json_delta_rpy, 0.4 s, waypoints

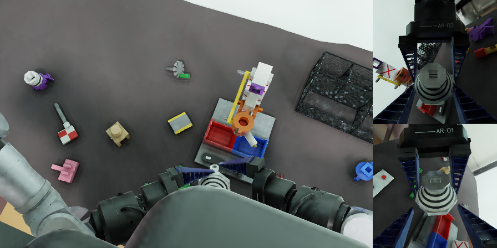R 269 -4 123, 1 88 -47, 62 37 70, 81. L 250 18 132, 64 -75 -18, -62 -36 -70, 64. Camera 114 21 892, 30 12 -95, 36 -93 0

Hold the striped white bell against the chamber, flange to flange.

{"right": {"position": {"x": 0.8, "y": 14.2, "z": -6.1}, "rotation": {"roll": 0.3, "pitch": 0.0, "yaw": -0.1}}, "left": {"position": {"x": 0.0, "y": 0.1, "z": 0.0}, "grip": 0.51}}
